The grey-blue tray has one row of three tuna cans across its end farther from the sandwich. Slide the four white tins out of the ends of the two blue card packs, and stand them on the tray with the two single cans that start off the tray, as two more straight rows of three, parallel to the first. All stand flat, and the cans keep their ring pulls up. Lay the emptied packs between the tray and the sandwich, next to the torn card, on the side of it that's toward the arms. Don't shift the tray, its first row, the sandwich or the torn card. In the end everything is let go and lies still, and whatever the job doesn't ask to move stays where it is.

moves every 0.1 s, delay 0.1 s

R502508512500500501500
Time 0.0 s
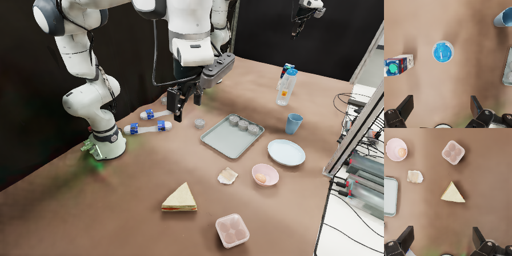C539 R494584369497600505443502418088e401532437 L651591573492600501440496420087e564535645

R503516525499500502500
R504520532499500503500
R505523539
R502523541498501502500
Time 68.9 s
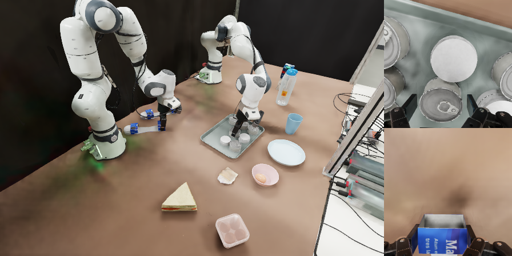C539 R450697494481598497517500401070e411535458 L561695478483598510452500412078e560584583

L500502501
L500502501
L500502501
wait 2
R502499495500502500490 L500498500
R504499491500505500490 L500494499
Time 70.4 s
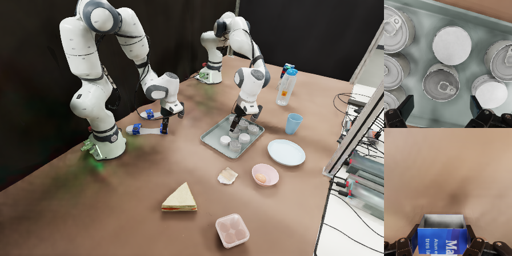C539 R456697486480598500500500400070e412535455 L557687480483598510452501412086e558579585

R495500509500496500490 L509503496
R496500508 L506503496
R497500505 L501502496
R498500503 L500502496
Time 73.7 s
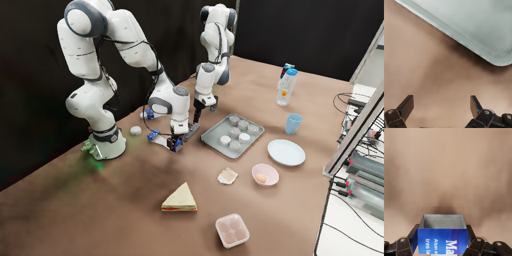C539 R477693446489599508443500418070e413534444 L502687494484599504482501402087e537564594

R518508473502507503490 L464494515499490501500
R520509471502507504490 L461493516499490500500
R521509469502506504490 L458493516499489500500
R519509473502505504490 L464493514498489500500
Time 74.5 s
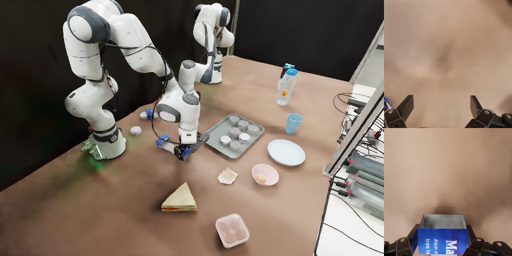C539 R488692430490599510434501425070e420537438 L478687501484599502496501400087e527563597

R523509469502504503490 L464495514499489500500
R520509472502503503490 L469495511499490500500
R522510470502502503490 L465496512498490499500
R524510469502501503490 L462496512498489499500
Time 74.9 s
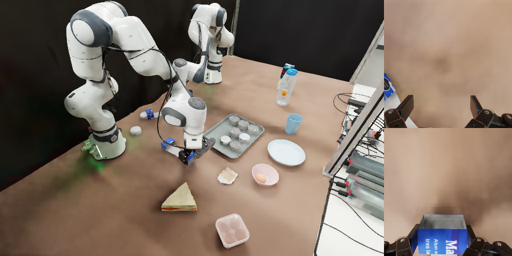C539 R495692422491599510431501428070e423539435 L468687505484599501503502400087e523563599

R521510473502500503490 L467497509498490499500
R523510471502499503490 L464497509498490499500
R524511470502499503490 L461498508498489499500
R521511474502499503490 L466498504498490500500
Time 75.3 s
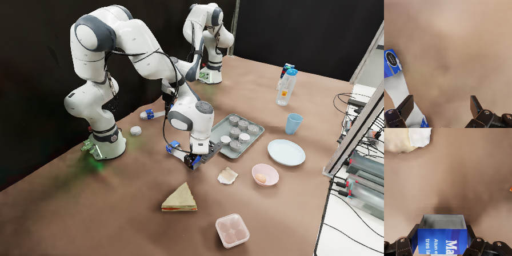C539 R501692416490599511429501429070e428542432 L457686510485599500510502401087e518563601

R521511475502498503490 L462500504498490499500
R520511477502497503490 L460502503498490499500
R516511481501497503490 L465504501498491499500
R515511483502497503490 L461505502498491499500
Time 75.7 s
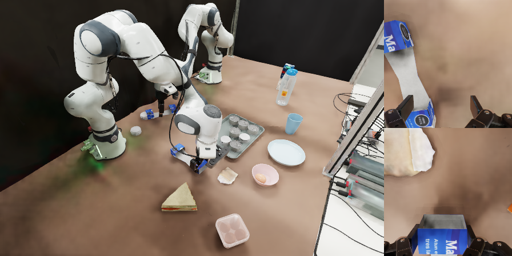C539 R508692409490599510430500429070e432545429 L445686514485599499518502402087e512564603

R514511484502497503490 L458506502498490499500
R511511486502497503490 L464505500498491499500
R510511486502497503490 L462505501498491498500
R507512487502497503490 L463505501499491498500
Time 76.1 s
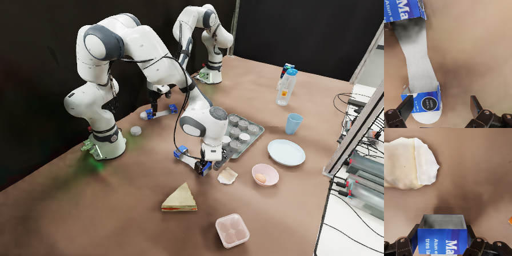C539 R512692407489599511431500428070e434547427 L435687517485599498524502403087e508566604

R506512488503497503490 L465504501499491498500
R504512490502498503490 L475504499499493498500
R502512491502498503490 L479503498499493498500
R501512492502498503490 L483503498499494498500
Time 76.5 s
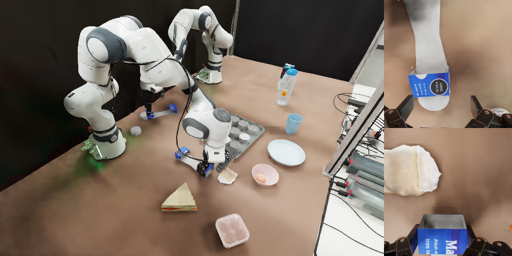C539 R514693406489599511432500427070e436549426 L425688519485599497529502404087e503570604

R500511493502498503490 L484502498499494498500
R500511493503498503490 L484502498499494498500
R500510493502498503490 L485502498499495498500
R500510493502498503490 L487502498499495498500
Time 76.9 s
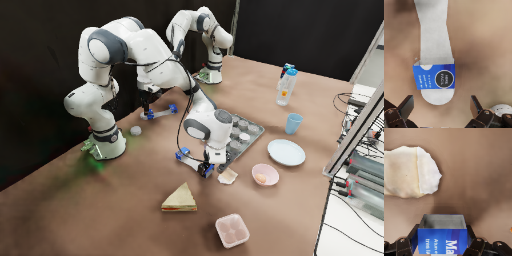C539 R515694406488599511432500427070e437549426 L421688520486599497532502405087e501572605

R500510493502498503490 L488502498499495498500e485510506
R500511493502498503490 L489502498499495498500e485510507
R501510493502499502490 L488501499499495499500
R501508495 L488501500500496500500
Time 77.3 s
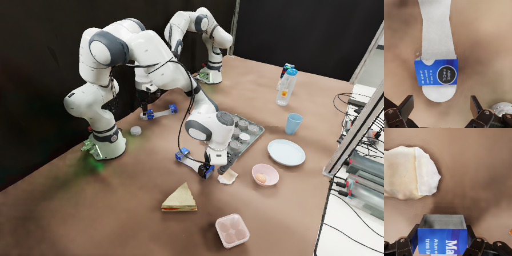C539 R515695404486598512433500426070e438551425 L419689520488599495534500406087e498573606

R501505497 L490501499501496500500
R500502499 L493501498501496500500
L495501497501496501500
L495501498501496501500
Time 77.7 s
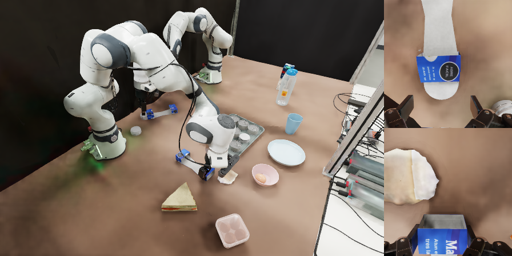C539 R515696404486598513433500426070e439552424 L418689520488599495534500406087e497574606

L494500499501496501500
L495500499500497500500
L496500499
L497501500
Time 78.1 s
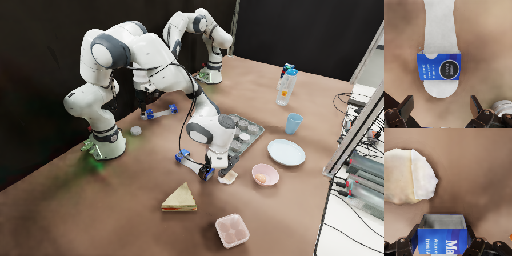C539 R515696404485598513433500426070e439552424 L417689520487599495536500407087e496575606

hold
hold
L502500499
L502499500
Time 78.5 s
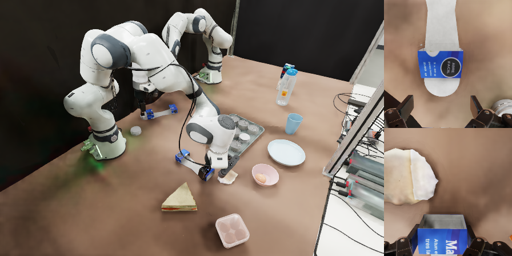C539 R515696404485598513433500426070e439552424 L416689520488599495537500407087e495575606

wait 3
L504502503
L508504505
L509508505
L509512505
L507513504
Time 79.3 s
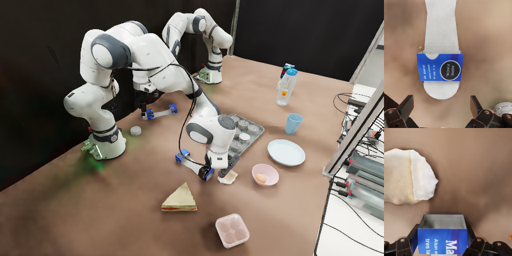C539 R515696404485598513433500426070e439552424 L417690520489599496537500407087e496575606

L505513502
L503510501
L503510500e496501503
L502510500e496502503
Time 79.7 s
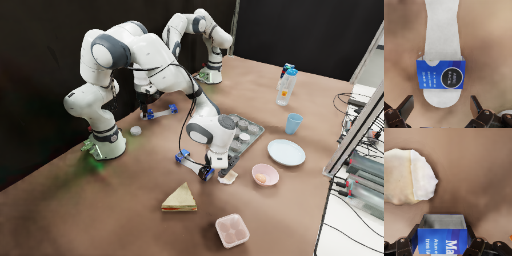C539 R515696404485598513433500426070e439552424 L418693521489599496538501407087e495576606

L503508499
L502509500498503501500
L502510500498503501500
L502508500498503501500
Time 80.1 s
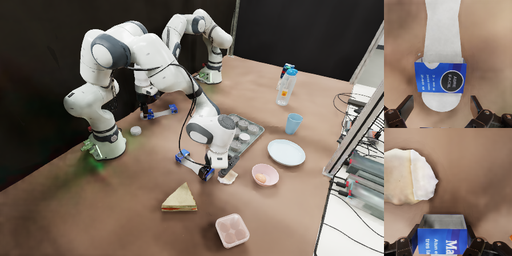C539 R515696404485598513433500426070e439552424 L419695521489599497539501408087e494577606

L501506500498503501500
L501504500498503501500
L501503500498502501500
L501502499498502501500
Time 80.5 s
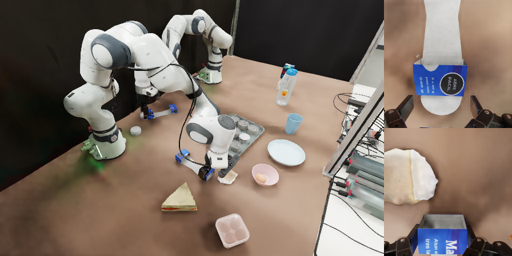C539 R515696404485598513433500426070e439552424 L419696521489599497539501408087e494577606

L501502499498502501500
L501502500
L502502501
L501501502
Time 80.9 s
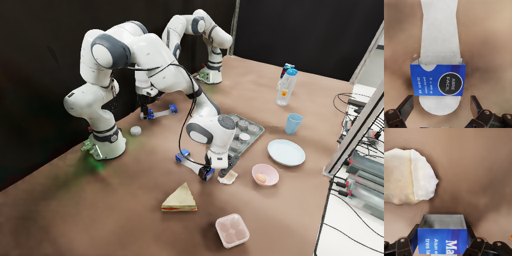C539 R515696404485598513433500426070e439552424 L419697521488599495537500407087e494577606

hold
L501498501
L501497501
L501497500
L500497501
L500497501
L500498501
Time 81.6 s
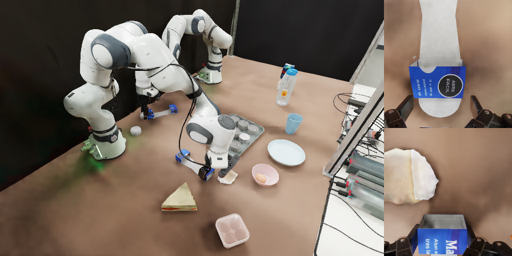C539 R515696404485598513433500426070e439552424 L419697521488599495537500407087e494577607

L501499501
L501500502
L501500502
hold
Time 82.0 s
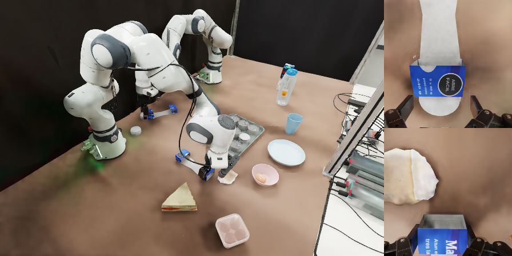C539 R515696404485598513433500426070e439552424 L419697521488599495537500407087e494577607

hold
hold
hold
R500500500500500500514 L500500501500500500460
R500500500500500500512 L500500500500500500460
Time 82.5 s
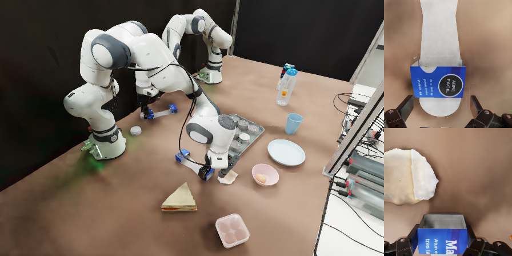C539 R515696404485598513433500426070e439552424 L419697521488599495537500407087e494577607

R500500500500500500512 L500500500500500500460
R500500500500500500507 L500500500500500500460
L500500500500500500460
L500500500500500500460
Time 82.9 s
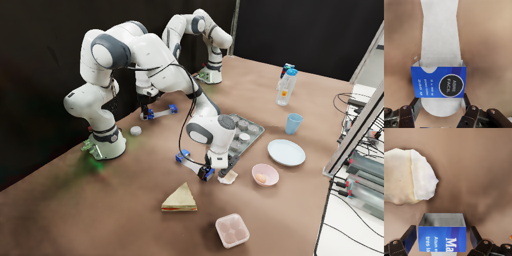C539 R515696404485598513433500426082e439552424 L419697521488599495537500407063e494577607

L500500500500500500460
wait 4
R500497500 L498499498
R500495500 L496498496
R500490500 L493497493
R500486500 L489497489
R499479500 L486496486
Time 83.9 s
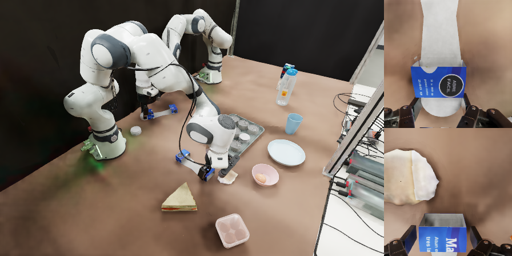C539 R515696404486598513433500426082e439552424 L419697521488599495537500407063e494577607

R498473501 L482496482
R488471508501497502506 L482495480
R479471515502494502506 L483494480
R468478524502491503506 L487486483
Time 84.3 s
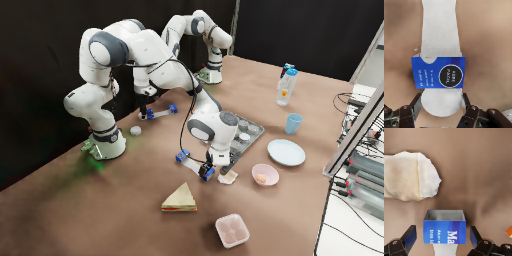C539 R516691404485598514434500425085e437550425 L416695520488599496536501407063e494578606

R459484530503490504500 L491477485
R464489524502492503500 L494480487
R462491524502492504500 L506473491500500500490e501490506
R460492525501491504500 L517468496500502500490e507477509
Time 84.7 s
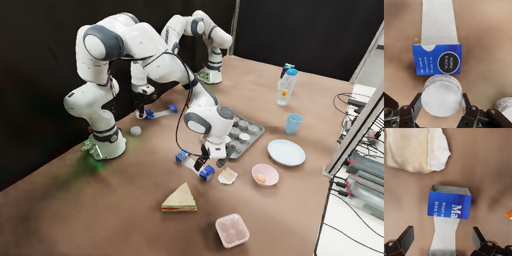C539 R508688411480597515441501419088e433546428 L414691518487599496536501407063e493579606

R466493519501493503500 L517471498
R466492520501492503500 L528477506500504499490
R466492520500492503500 L536484512500506499490
R467492520500492503500 L539490514500506500490
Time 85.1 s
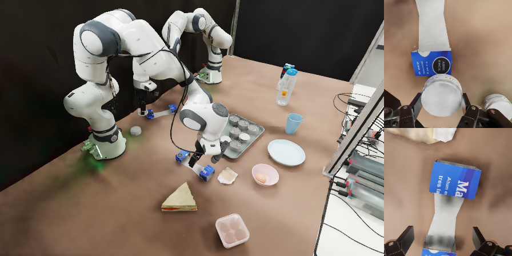C539 R500688418475595516448501414088e431544430 L419684517487599496533500406063e496574608

R465492522500491503500 L544492514500507501490
R463491523500490503500 L546493513499507502490
R465491521500491503500 L543493511499507502490
R464491521499491503500 L544492509499507502490
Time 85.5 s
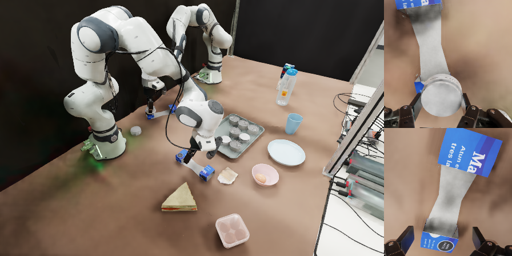C539 R493688424470594516456502410088e428542432 L432684521488599498526501403063e501565611

R463491522499491503500 L543492508499507502490
R465491520499491503500 L538491506499507502490
R464491520499490503500 L539491504499508503490
R464491521499490503500 L540491502499508503490
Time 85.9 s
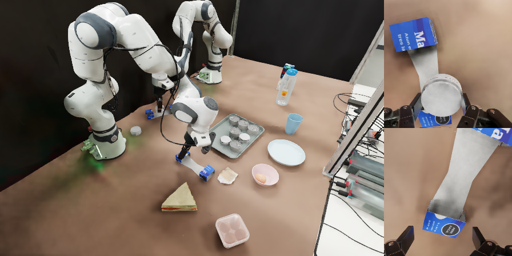C539 R485688431466593515464502407088e425540435 L446684524489599499519501402063e507558612

R466492519499491503500 L536492500499508503490
R465492519499491503500 L538492498498508503490
R464492520499490503500 L538491496498508503490
R466492518498491503500 L534491495498508503490
